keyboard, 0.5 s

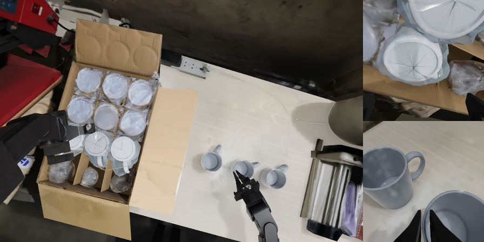R 217 1022 -75, -35 56 75, 91 1 41, 9. L -370 758 47, -24 97 -7, 23 -1 -97, 99. Camera 1127, 0 99 14, 100 0 0

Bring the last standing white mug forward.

R> f6 w1 x9 L> a1 f8 w1 e1 j1 x1
